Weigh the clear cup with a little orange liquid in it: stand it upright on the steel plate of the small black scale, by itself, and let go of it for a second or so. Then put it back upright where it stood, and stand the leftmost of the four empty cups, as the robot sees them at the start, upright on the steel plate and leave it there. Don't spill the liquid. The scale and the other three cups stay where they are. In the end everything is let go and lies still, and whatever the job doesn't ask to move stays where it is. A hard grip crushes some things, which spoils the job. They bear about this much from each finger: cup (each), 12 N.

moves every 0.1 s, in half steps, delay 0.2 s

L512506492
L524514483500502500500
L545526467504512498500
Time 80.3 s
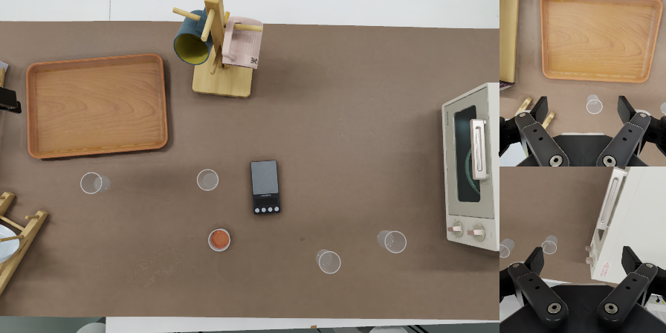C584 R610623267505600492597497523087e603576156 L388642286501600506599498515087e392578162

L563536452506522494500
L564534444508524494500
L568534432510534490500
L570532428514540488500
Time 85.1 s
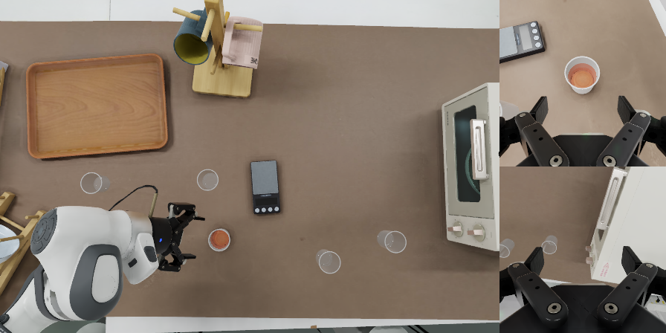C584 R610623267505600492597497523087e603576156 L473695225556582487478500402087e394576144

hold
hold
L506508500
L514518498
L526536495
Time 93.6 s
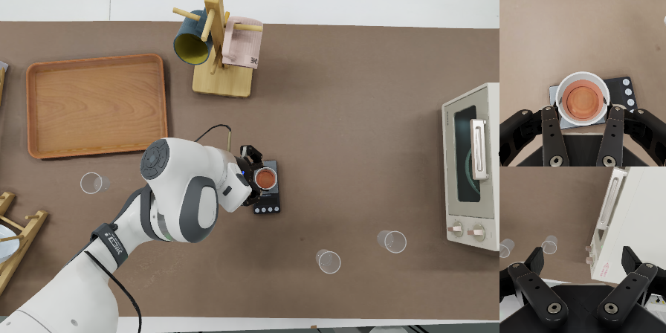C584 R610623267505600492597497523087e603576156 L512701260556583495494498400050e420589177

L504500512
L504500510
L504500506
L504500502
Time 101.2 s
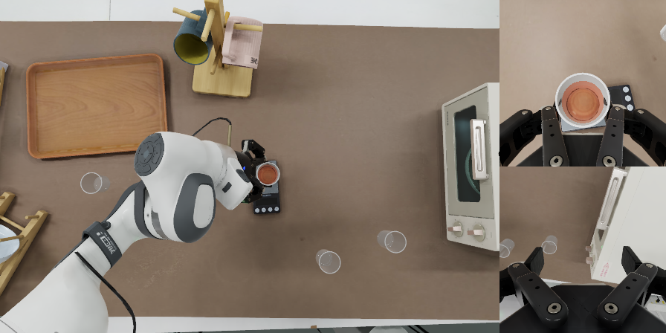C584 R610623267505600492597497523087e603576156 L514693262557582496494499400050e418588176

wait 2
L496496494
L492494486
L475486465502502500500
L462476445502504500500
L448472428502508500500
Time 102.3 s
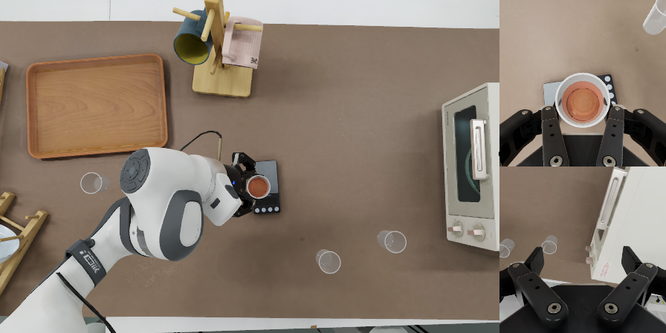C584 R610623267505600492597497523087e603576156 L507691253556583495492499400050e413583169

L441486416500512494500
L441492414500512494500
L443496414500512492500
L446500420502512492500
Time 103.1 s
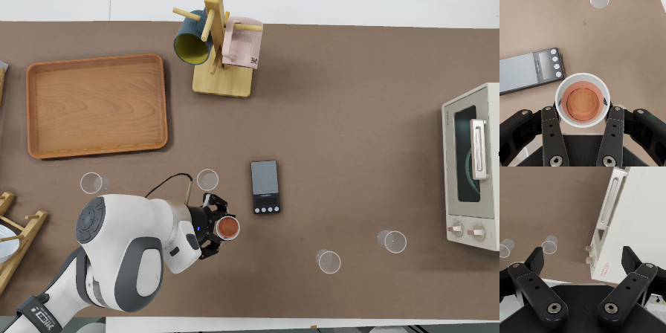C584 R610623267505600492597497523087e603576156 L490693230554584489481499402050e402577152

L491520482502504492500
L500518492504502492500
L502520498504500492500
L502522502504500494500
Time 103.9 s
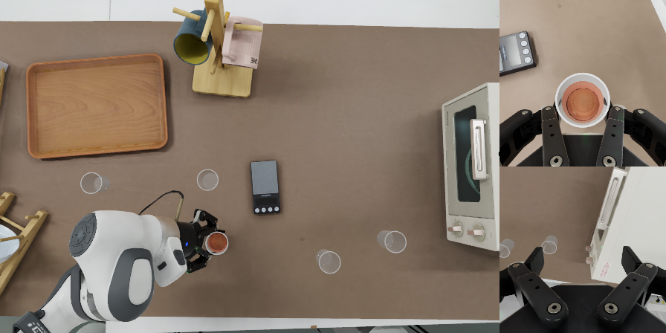C584 R610623267505600492597497523087e603576156 L484701221554583485477497403050e400576149

L514526512504500496500
L514524512504500496500
L514520514504498496500
L514514514504498496500
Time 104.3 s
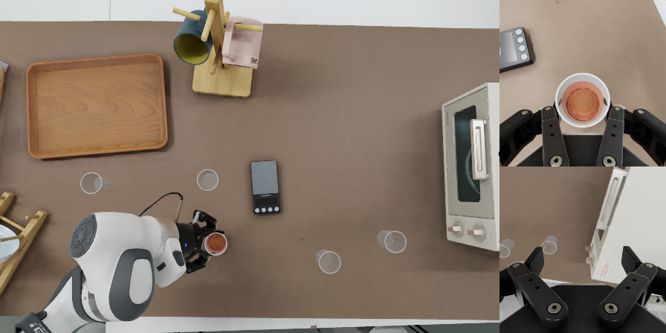C584 R610623267505600492597497523087e603576156 L483703221554583485477498403050e401576150

L514510514504500496500
L516508514504500496500
L516508514504500496500
L514508512
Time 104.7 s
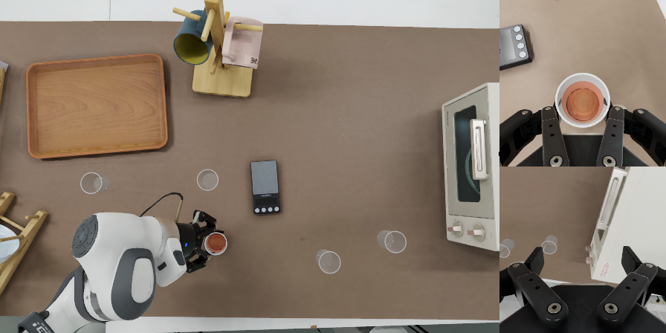C584 R610623267505600492597497523087e603576156 L483704221554583486477498403050e401577151

L512506510
L510502510
L508498510
L506496508
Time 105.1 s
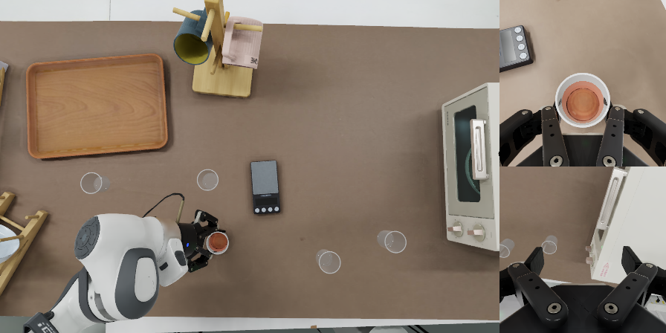C584 R610623267505600492597497523087e603576156 L484705221555583487477500403050e402577152

L502496506
hold
hold
hold
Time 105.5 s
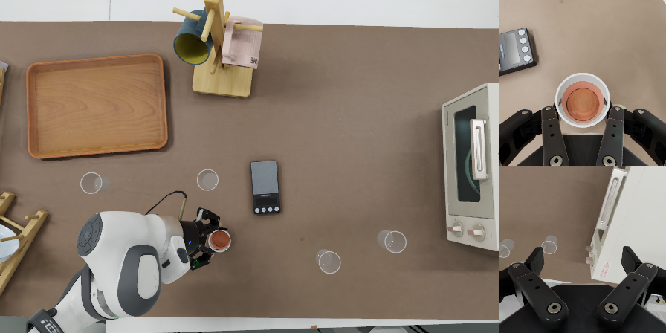C584 R610623267505600492597497523087e603576156 L485705222555582487477500403050e403577153

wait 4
L500500496
L500500496
L500500496
L500504498
L500510498
L500514498
L500518500
L500518500
L500518502
L502516504
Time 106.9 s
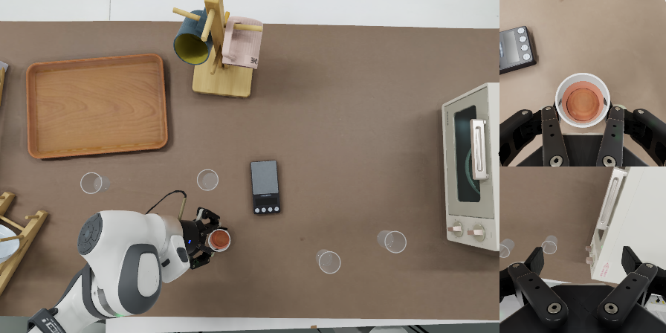C584 R610623267505600492597497523087e603576156 L485706222555582487477500403050e403577153

L502516504
L502514506
L502514506
L502512508502498500537
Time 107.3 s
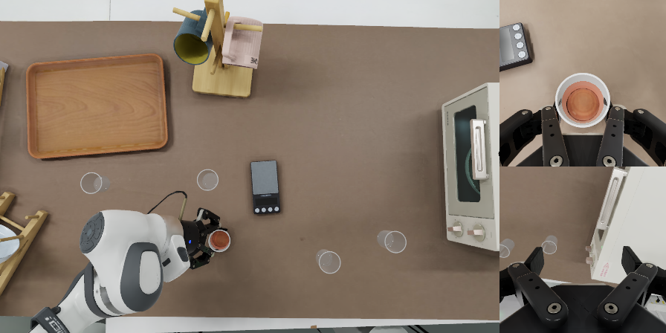C584 R610623267505600492597497523087e603576156 L485708222556582486477499403050e404577155

L502508508502498500537
L502508510504498500535
L502506510504498502523
L500506510504498502511
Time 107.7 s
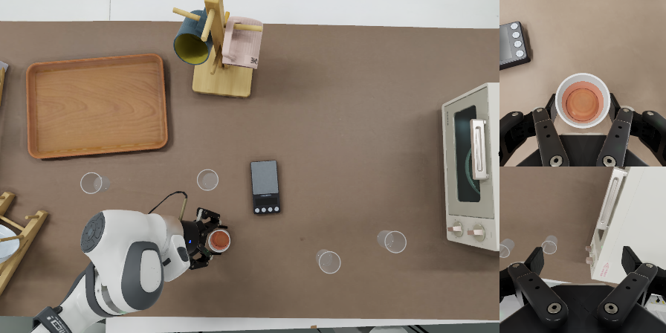C584 R610623267505600492597497523087e603576156 L485709222556582486477499403070e404578155

L502506506
L504504502
L504502502
hold
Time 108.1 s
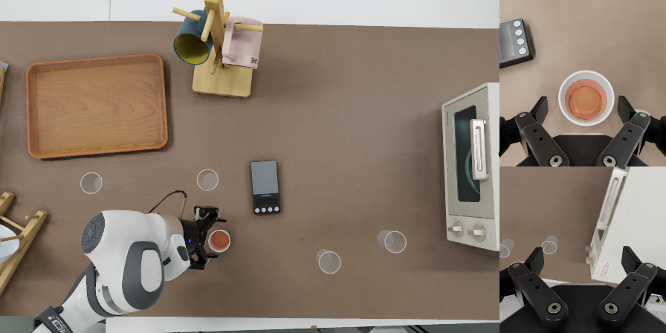C584 R610623267505600492597497523087e603576156 L485710223556582487478500403087e405578156

hold
hold
hold
L492486500
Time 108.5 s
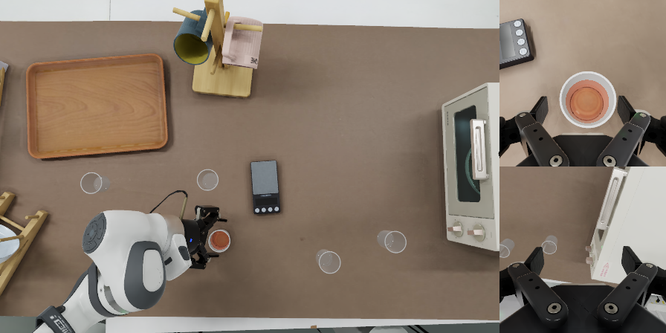C584 R610623267505600492597497523087e603576156 L485710223556582488478500402087e405578156

L484474502
L470454505
L454436507
L432410506
L418390502
L404398503496502500500
L394414501494504502500
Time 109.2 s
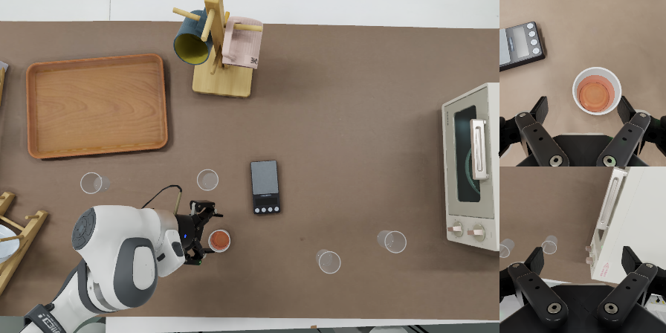C584 R610623267505600492597497523087e603576156 L482704227556582489477502403087e402577153

L388436501494504504500
L412462491494502504500
L414476495494502504500
L412486499494506504500
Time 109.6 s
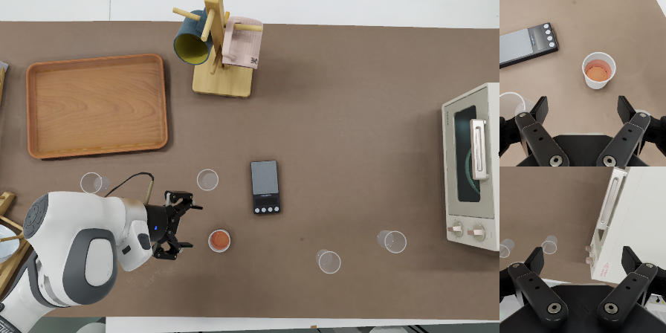C584 R610623267505600492597497523087e603576156 L470692232557581488476503403087e396576146

L398490505496508504500
L414488505496508504500
L412486509496508504500
L412488511496510504500
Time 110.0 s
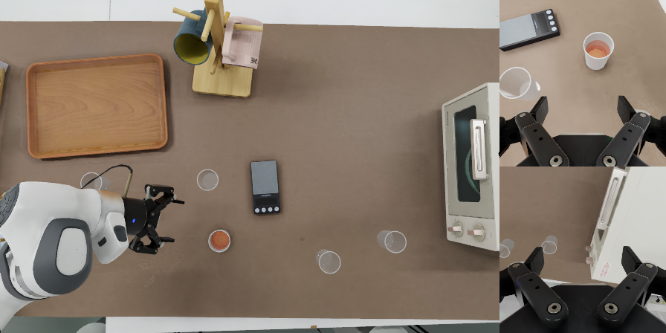C584 R610623267505600492597497523087e603576156 L459692235557581487476502403087e394576146

L402490517496510504500
L418492512496508502500
L416496515494508504500
L412500517494510504500
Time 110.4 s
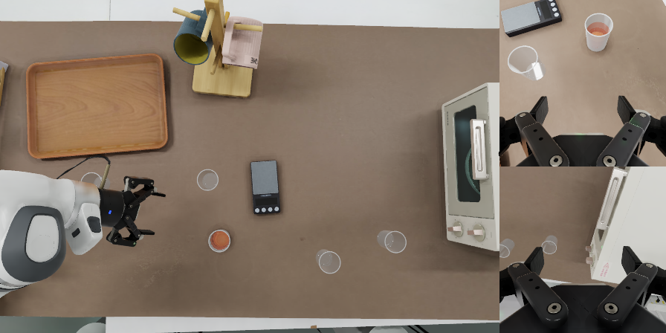C584 R610623267505600492597497523087e603576156 L448690239556582487474503404087e392576146

L405502523492512504500
L418502516492510504500
L415504519492510504500
L413504519492510504500
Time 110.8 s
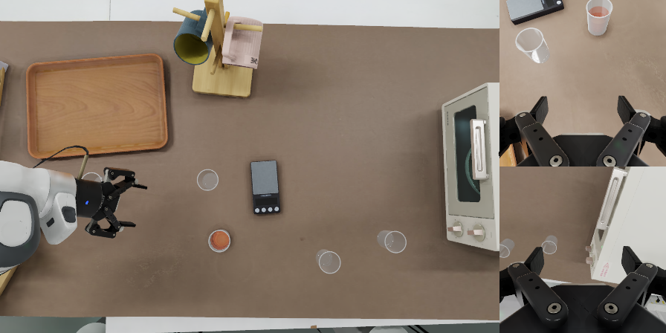C584 R610623267505600492597497523087e603576156 L438689244556581486472504404087e391576149

L403502521492510504500
L418500514492510504500
L414500515492510504500
L410500517492510504500
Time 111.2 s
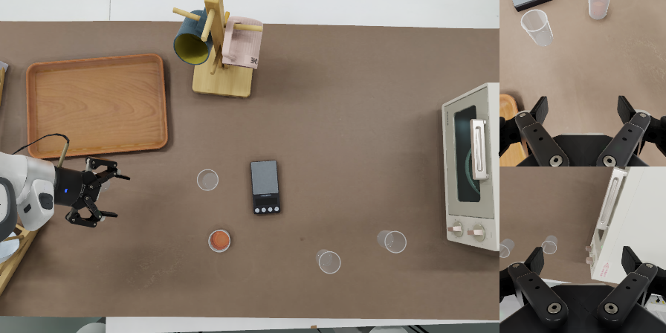C584 R610623267505600492597497523087e603576156 L427690249556581485470504405087e391577154

L401498519492510506500
L416498513492508504500
L412500513492510504500
L410500513492510504500
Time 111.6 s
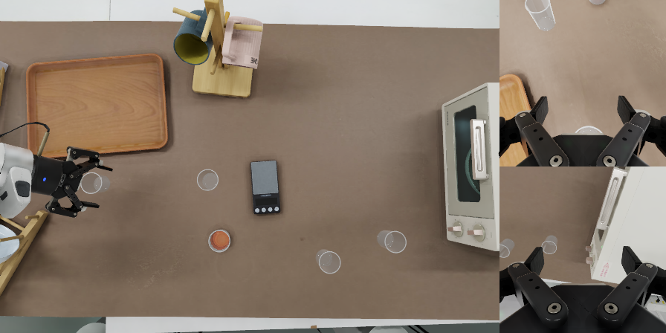C584 R610623267505600492597497523087e603576156 L417689254556582484467504406087e391578159

L402500517490510504500
L416498511490510504500
L420504508490508504500
L430508504490508504500
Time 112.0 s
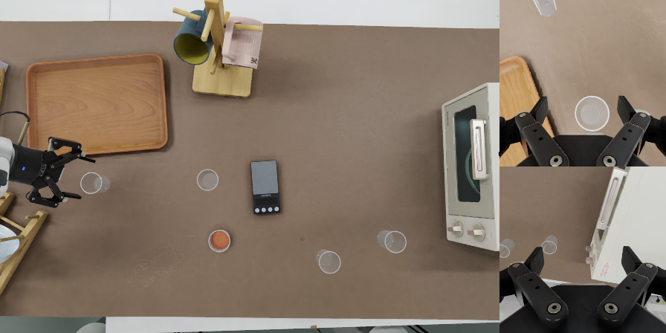C584 R610623267505600492597497523087e603576156 L406690259555582483465505406087e390579165

L436508500490508504500
L440508496490508504500
L446504492490506504500
L458506485490506504500
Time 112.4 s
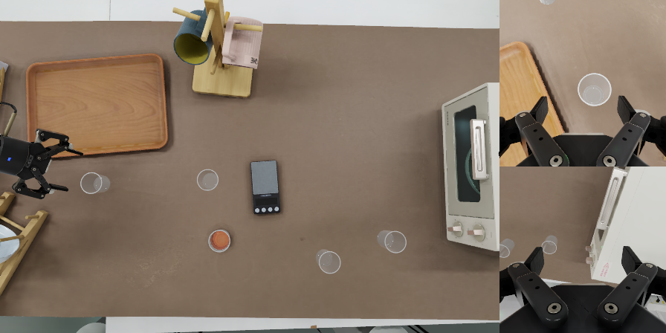C584 R610623267505600492597497523087e603576156 L399691263555582482464504407087e389581171

L469508481490506504500
L477512477490504504500
L481514475492504504500
L483514474492504504500
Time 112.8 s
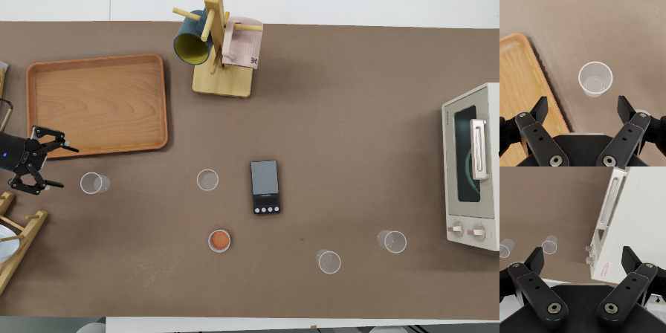C584 R610623267505600492597497523087e603576156 L396693265555582482463504407087e389583175

L483512474492504504500
L483508476494504504500
L483504478494502504500
L483500478494502504500
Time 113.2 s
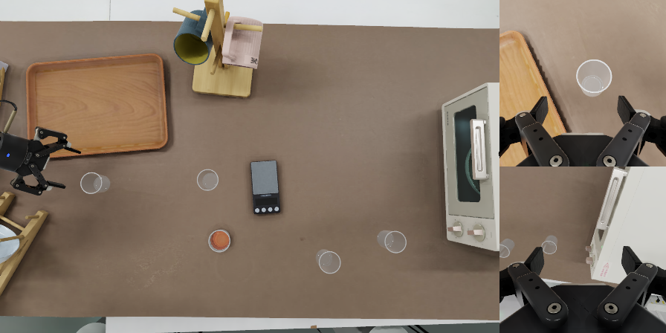C584 R610623267505600492597497523087e603576156 L396695264554581480462503408087e389584176

L483498478494502504500
L483498478494502504500
L485498480494502504500
L489496482
L494494486
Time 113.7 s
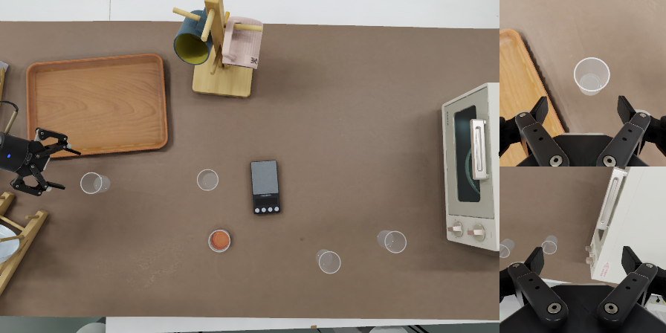C584 R610623267505600492597497523087e603576156 L395696264553582479461502408087e389584176

L498494490
L500494494
L502494496
L504494498
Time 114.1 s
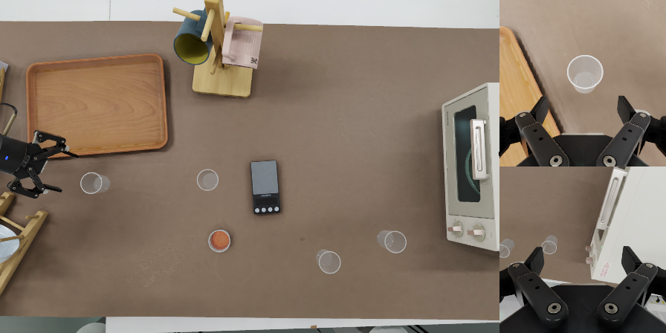C584 R610623267505600492597497523087e603576156 L393696262553582477460500408087e389584176

L504494498
L502494500
L502494500
L502496500
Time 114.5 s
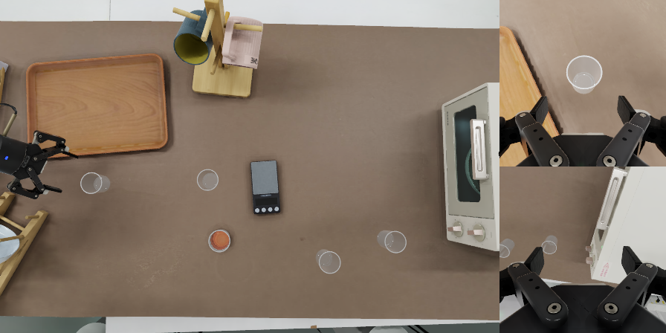C584 R610623267505600492597497523087e603576156 L393696262553582477461499408087e389584176

hold
hold
hold
hold
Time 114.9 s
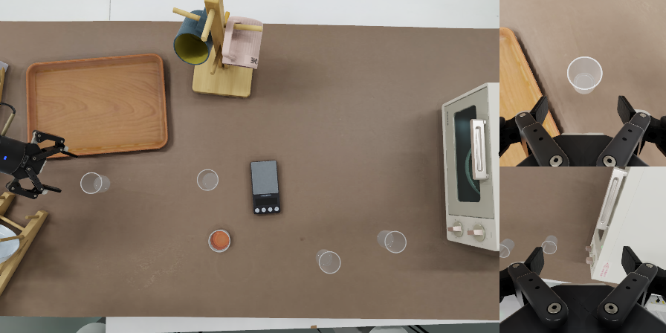C584 R610623267505600492597497523087e603576156 L393695262553582477461500408087e389583176

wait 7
L508512496
L514520494
L524536489
L532550489
L538560491
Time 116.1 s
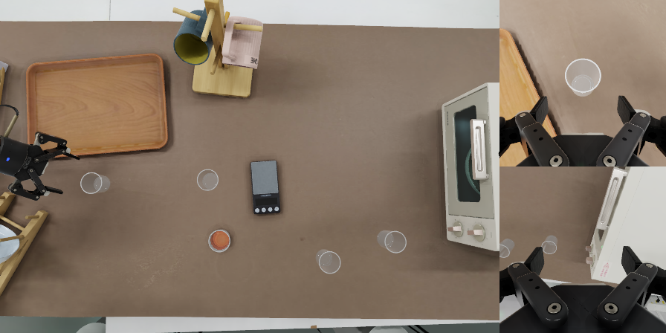C584 R610623267505600492597497523087e603576156 L395696260553582476460498408087e389583176

L544566491
L540558497506496498500
L536552501506496496500
L526540507506496496500
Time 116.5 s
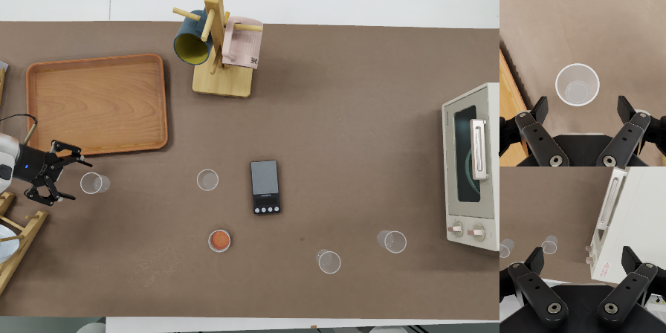C584 R610623267505600492597497523087e603576156 L399704257551582474459497409087e390583176

L520532511506496496500
L515522518508496496464
L511518520508496496464
L509514520506498496465
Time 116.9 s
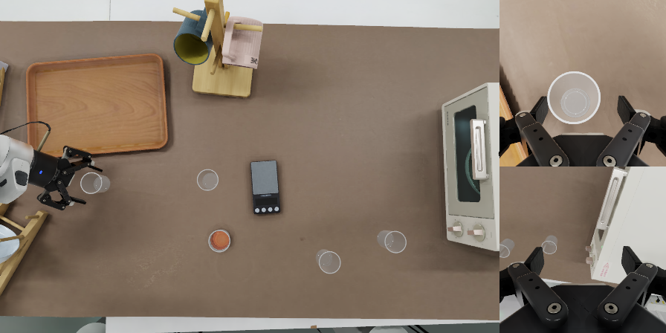C584 R610623267505600492597497523087e603576156 L403708254550582474460496409086e391583176

L507512520506498494480
L507512520506498494495
L507512520506498494500
L505512518506498496500
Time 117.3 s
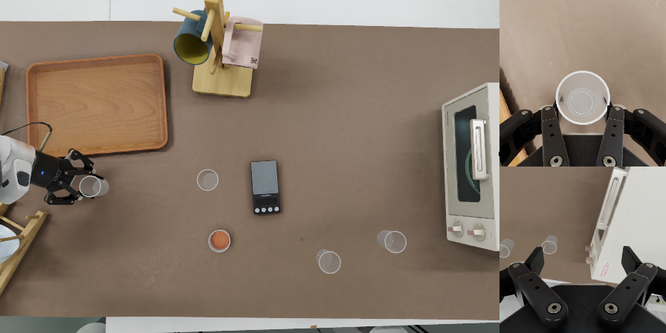C584 R610623267505600492597497523087e603576156 L403709255551582475460497408050e391584176

L502512514
L500508508
L500504506
L498500504
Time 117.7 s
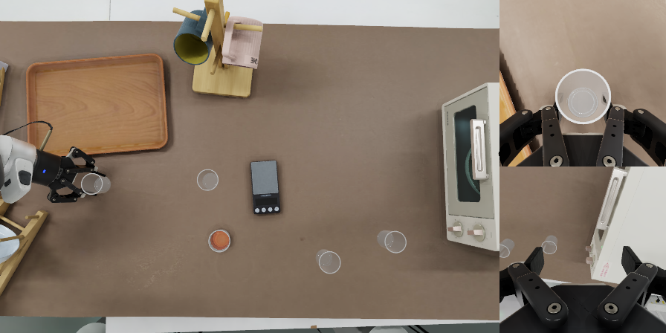C584 R610623267505600492597497523087e603576156 L404710256552582477461499408050e391584177

L498496504
L498486504
L498478504
L498470502
L500462500
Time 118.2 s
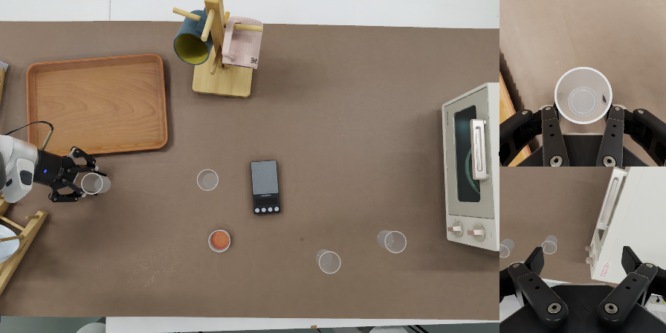C584 R610623267505600492597497523087e603576156 L404711257553582478461500408050e391584178

L502444496
L502428492
L502420488
L498418484
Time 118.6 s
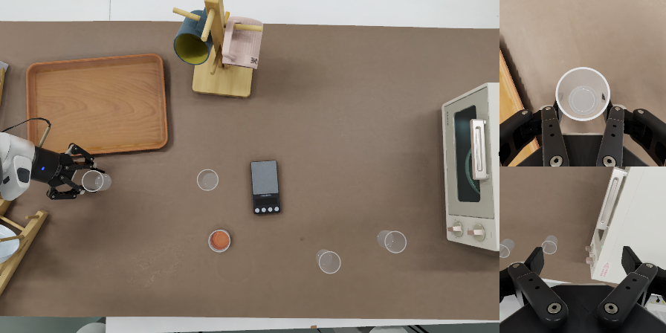C584 R610623267505600492597497523087e603576156 L404708259553582479461502408050e391584177

L495436480494500504500
L493456478494500504500
L493472476492500506500
L491482476492500506500
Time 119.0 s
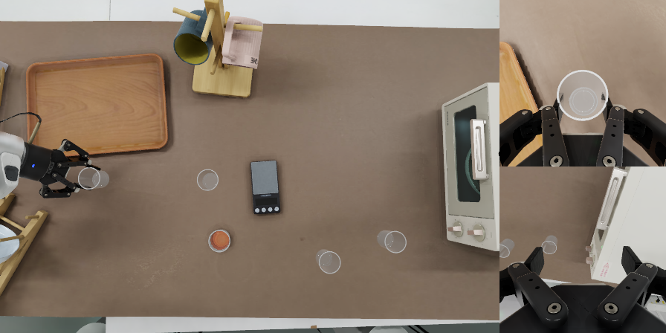C584 R610623267505600492597497523087e603576156 L405700260555581480461504408050e391582173

L491484476492500506500
L491484476492500506500
L495484480494500504500
L498484486
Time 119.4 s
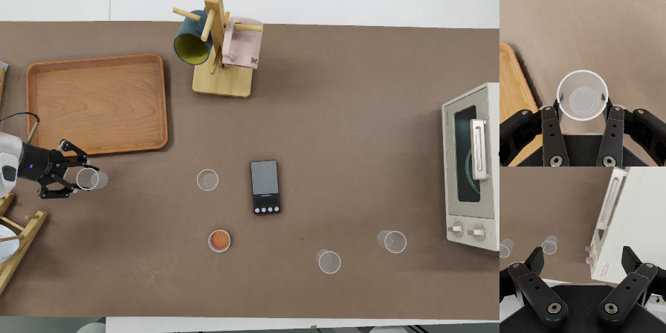C584 R610623267505600492597497523087e603576156 L404699259554582479461502408050e391582172

L498490492
L500498494
L500504496
L500506496
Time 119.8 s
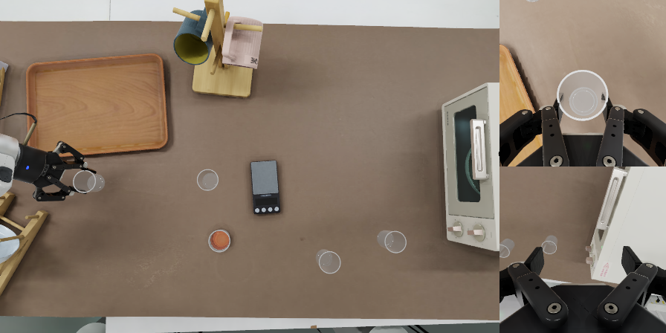C584 R610623267505600492597497523087e603576156 L404697257553582478461500408050e390581171

L502506496
L500504498
hold
hold
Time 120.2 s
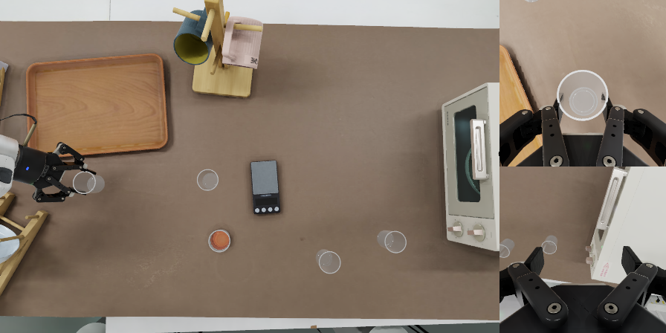C584 R610623267505600492597497523087e603576156 L404697257553582477461500408050e390581170

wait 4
L508494504
L516488504
L542468505
L566452506500498500500
L600434507500492500500
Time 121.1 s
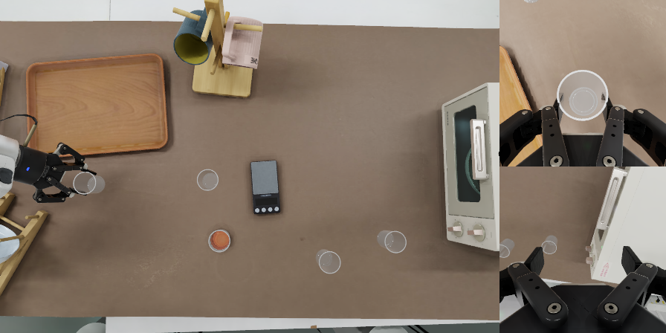C584 R610623267505600492597497523087e603576156 L404696257553582477461500408050e390581170

L622422506500488500500
L626430506500486498500
L620444506500484498500
L610462507500484496500
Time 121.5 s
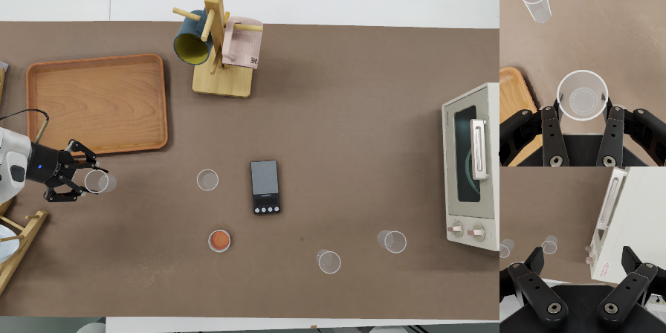C584 R610623267505600492597497523087e603576156 L417688257552583478462499407050e392579165

L576480504500488496500
L578490506500488496500
L584492505500486494500
L600492507500484494500
